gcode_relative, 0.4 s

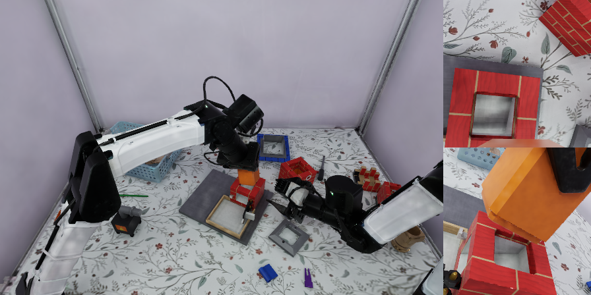R 296 -125 117, 63 74 -23, 73 -46 51, 61. L 341 -46 174, 35 -38 -86, -38 -89 24, 48. Camera -184 17 678, 77 1 -64, 1 -100 -1

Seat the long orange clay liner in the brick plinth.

T1 G91 G1 X0.0 Y0.0 Z0.0 A0.0 B0.0 C0.0 S61.7
T2 G91 G1 X4.3 Y-7.0 Z-15.6 A1.7 B-2.8 C-2.2 S34.8
